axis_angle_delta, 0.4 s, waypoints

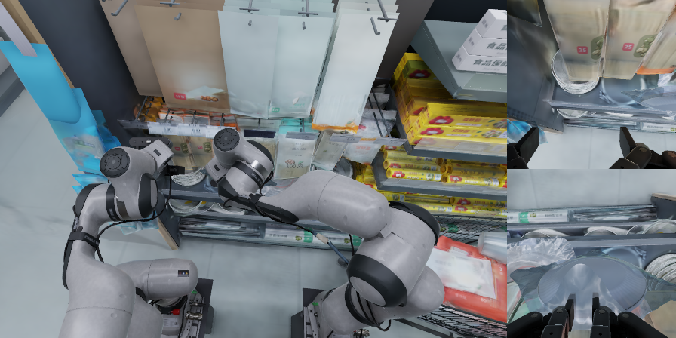R 408 112 330, 30 -1 -95, 3 100 0, 22. L 350 351 397, 50 0 -87, 7 -100 4, 89. Camera -135 24 1196, 55 2 -83, 8 -100 3

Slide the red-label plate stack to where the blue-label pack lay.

right position: -1.0 -14.3 0.7; rotation: 0.02 0.14 -0.99 6.9; gripper: 0.0
left position: -0.3 -10.2 1.4; rotation: -0.42 -0.02 0.91 25.8
